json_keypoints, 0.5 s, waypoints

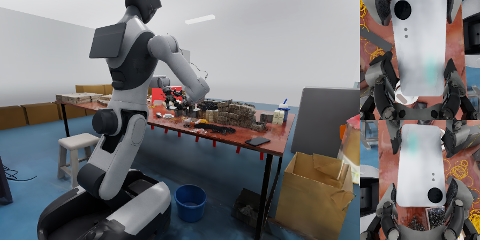R 371 -68 119, 20 82 -53, 98 -18 9, 88. L 383 -2 125, -7 -47 -88, -97 22 -4, 84. Camera -735 -868 381, 79 56 -25, 58 -81 1
{"right": {"points": [346.9, -167.1, 182.5, 318.0, -58.3, 114.2, 424.1, -77.9, 123.9]}, "left": {"points": [391.2, 55.4, 230.0, 332.4, 10.0, 122.4, 433.5, -13.2, 127.0]}}

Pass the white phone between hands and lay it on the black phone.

{"right": {"points": [346.6, -167.2, 181.7, 337.8, -62.2, 115.2, 403.5, -74.3, 121.2]}, "left": {"points": [391.5, 55.5, 229.9, 318.5, 13.5, 121.7, 447.4, -16.7, 127.6]}}
